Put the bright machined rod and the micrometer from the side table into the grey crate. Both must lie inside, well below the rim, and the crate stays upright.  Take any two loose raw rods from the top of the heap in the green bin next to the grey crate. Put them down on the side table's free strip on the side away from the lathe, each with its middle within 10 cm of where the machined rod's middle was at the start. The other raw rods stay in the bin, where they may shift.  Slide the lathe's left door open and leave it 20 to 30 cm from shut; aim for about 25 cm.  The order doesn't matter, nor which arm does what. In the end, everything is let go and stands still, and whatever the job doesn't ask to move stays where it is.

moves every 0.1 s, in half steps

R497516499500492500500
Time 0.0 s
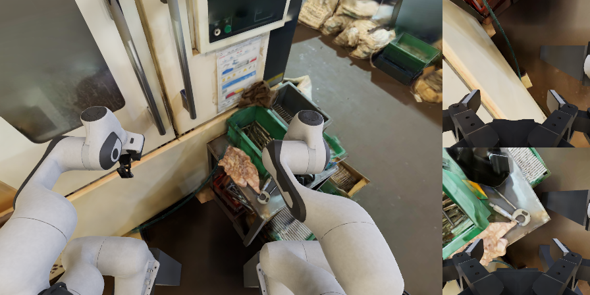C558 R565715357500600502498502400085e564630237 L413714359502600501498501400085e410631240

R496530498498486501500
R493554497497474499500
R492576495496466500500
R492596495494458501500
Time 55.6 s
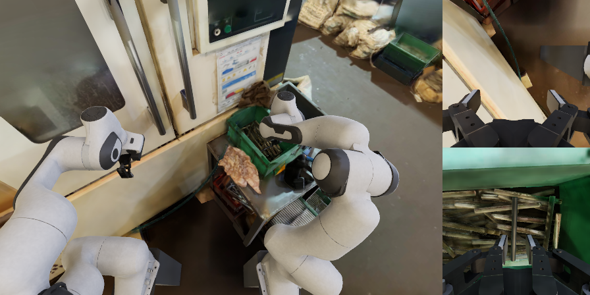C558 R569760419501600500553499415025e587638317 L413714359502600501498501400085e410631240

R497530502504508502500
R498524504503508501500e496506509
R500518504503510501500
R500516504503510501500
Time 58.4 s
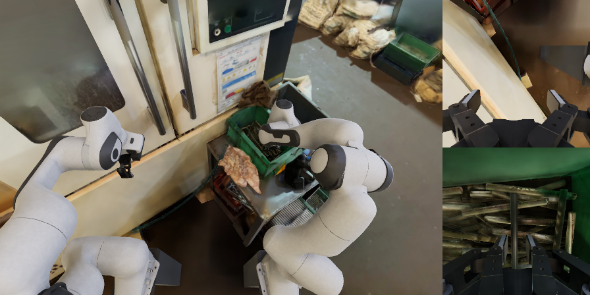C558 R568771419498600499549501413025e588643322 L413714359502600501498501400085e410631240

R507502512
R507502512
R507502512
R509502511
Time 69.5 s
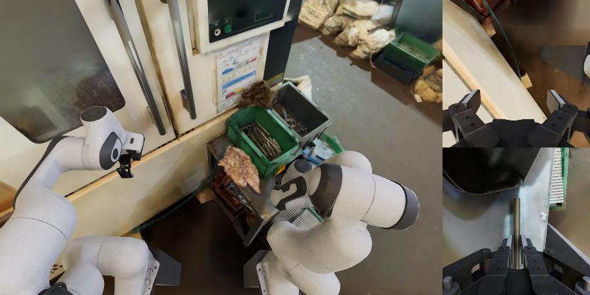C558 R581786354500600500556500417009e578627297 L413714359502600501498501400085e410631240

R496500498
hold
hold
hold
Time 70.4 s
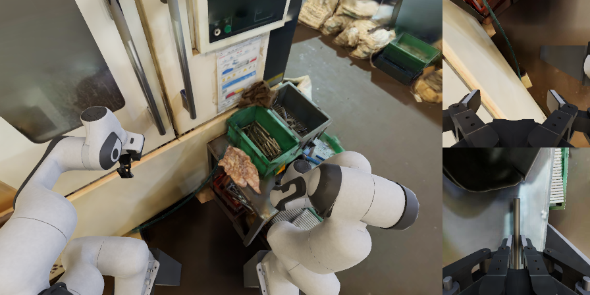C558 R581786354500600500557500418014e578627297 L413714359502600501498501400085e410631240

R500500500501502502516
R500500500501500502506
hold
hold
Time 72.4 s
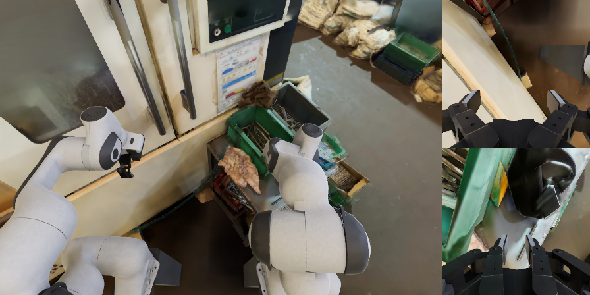C558 R581746373501600503586500450025e543625274 L413714359502600501498501400085e410631240

R480402591499454503500
R478428592497454499500
R475448594496456500500
R478474581494466501500
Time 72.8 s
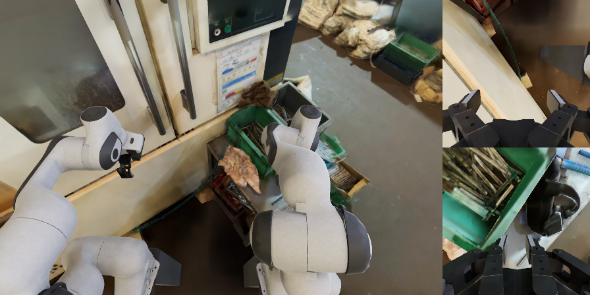C558 R578734385503600507595499470025e544625275 L413714359502600501498501400085e410631240

R473498584492468502500
R472514589492466502500
R473520588492468502500
R472530598495470503500
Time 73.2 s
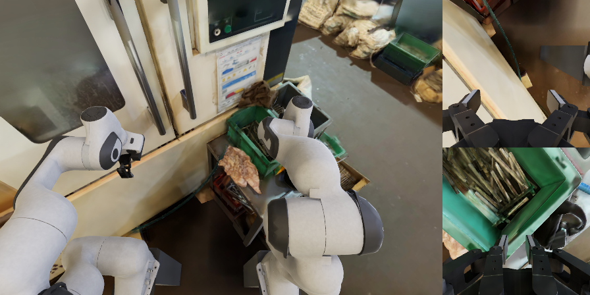C558 R573734393503600506599498484025e551623281 L413714359502600501498501400085e410631240

R475538603498470504500
R473546607499472503500
R471554608500476504500
R469562607500478504500
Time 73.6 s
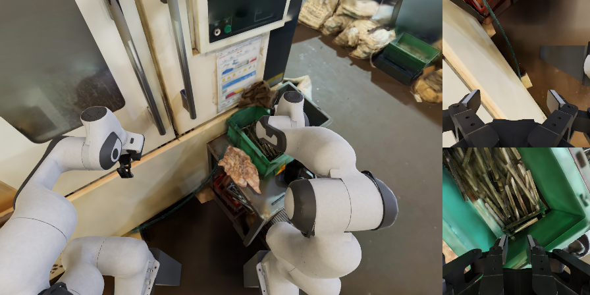C558 R568739406504600507600496503025e565625293 L413714359502600501498501400085e410631240

R466566607500478504500
R473556588500486504500
R474560585499486503500e574552600
R480564587500486500500e560558601
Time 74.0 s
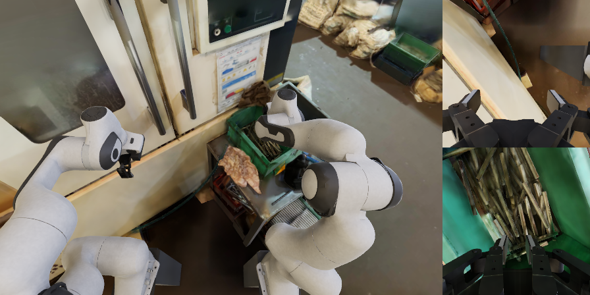C558 R563746416500600508599498515025e576629305 L413714359502600501498501400085e410631240

R480570591501482497500
R485562576501488497500
R485568576499488498500
R491568575501488497500
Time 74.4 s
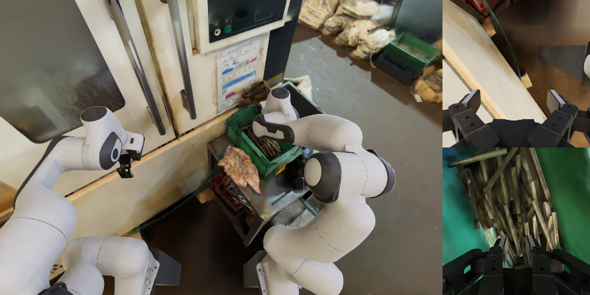C558 R558752424499600508597499525025e581635314 L413714359502600501498501400085e410631240

R493566574501488497500
R494564569501490497500
R501556556500494496500
R504552549500494496500
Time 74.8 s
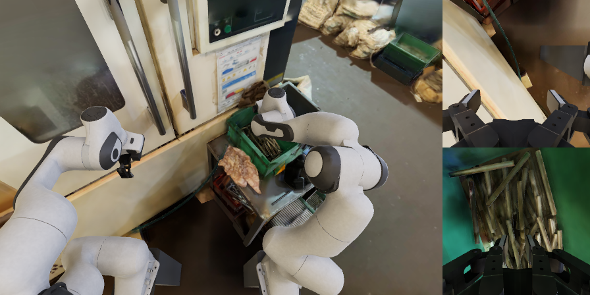C558 R555757430498600509595499530025e583640321 L413714359502600501498501400085e410631240

R506546545501494495500
R508544542500494493500
R509544539500494493500
R509544539500494493500
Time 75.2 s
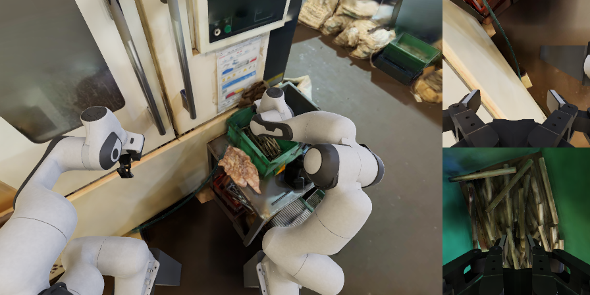C558 R554759433498600510594499533025e584643324 L413714359502600501498501400085e410631240

R510544536499494494500
R510544536499494494500
R511542533499496494500
R513540530500498493500
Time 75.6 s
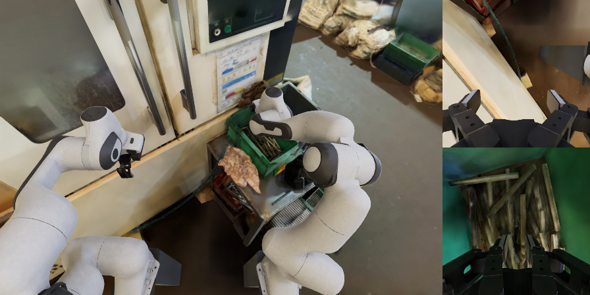C558 R553761435497599510594499535025e584645326 L413714359502600501498501400085e410631240

R514536524500498493500
R517534520500498493500
R517532520500500493500
R517532520499500494500
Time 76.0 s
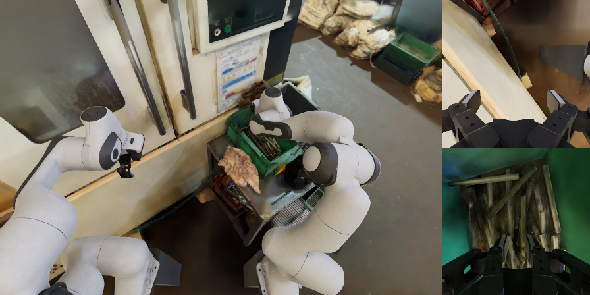C558 R553761436497599510593499536025e585646327 L413714359502600501498501400085e410631240

R517532520499500494500
R513530518499500494500
R507522512
R503512505
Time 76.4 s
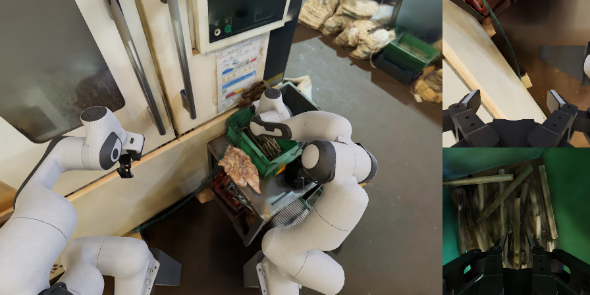C558 R555765438499600510593497537025e585649330 L413714359502600501498501400085e410631240

hold
R502492496
R504488495
R503490493
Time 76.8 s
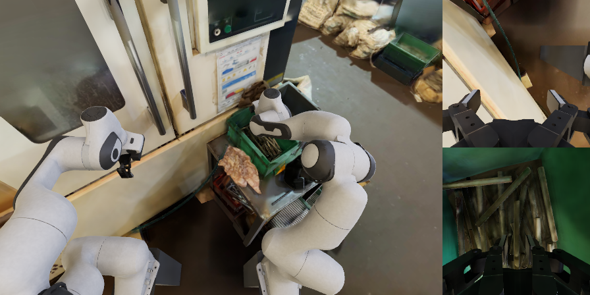C558 R555766439499600510593497536025e585650331 L413714359502600501498501400085e410631240

R502492492
R502492492
R500492493
R500494493
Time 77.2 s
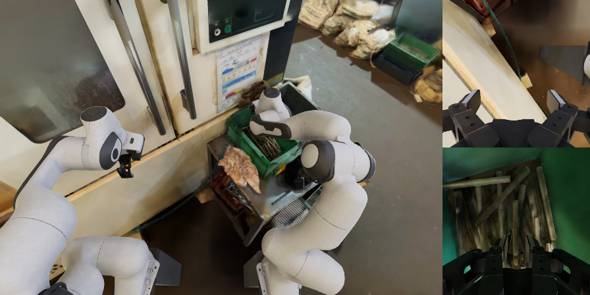C558 R555766439500600509593497536025e585650331 L413714359502600501498501400085e410631240

R500496493
R498500492
R498502492
R498502492
